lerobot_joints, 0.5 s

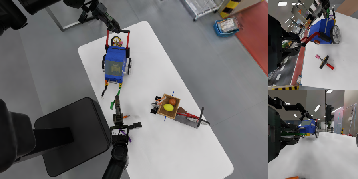R joints -39 -40 76 -75 -128 27 24, 416 21 84, 30 93 -20, -11 -18 -98, 10. L joints -53 55 -36 -63 -129 -51 52, 587 357 215, 46 -66 -59, 48 74 -47, 16. Camera 449 -166 899, 10 22 -97, 91 -42 0
{"right_j1.pos": -39.2, "right_j2.pos": -39.6, "right_j3.pos": 76.1, "right_j4.pos": -75.3, "right_j5.pos": -127.5, "right_j6.pos": 26.7, "right_j7.pos": 23.9, "right_grip.pos": 11, "left_j1.pos": -52.6, "left_j2.pos": 54.7, "left_j3.pos": -36.3, "left_j4.pos": -63.2, "left_j5.pos": -128.7, "left_j6.pos": -50.8, "left_j7.pos": 52.3, "left_grip.pos": 17}

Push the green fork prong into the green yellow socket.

{"right_j1.pos": -40.0, "right_j2.pos": -37.1, "right_j3.pos": 76.3, "right_j4.pos": -72.7, "right_j5.pos": -127.7, "right_j6.pos": 26.9, "right_j7.pos": 23.6, "right_grip.pos": 5, "left_j1.pos": -52.6, "left_j2.pos": 54.7, "left_j3.pos": -36.3, "left_j4.pos": -63.2, "left_j5.pos": -128.7, "left_j6.pos": -50.8, "left_j7.pos": 52.3, "left_grip.pos": 0}
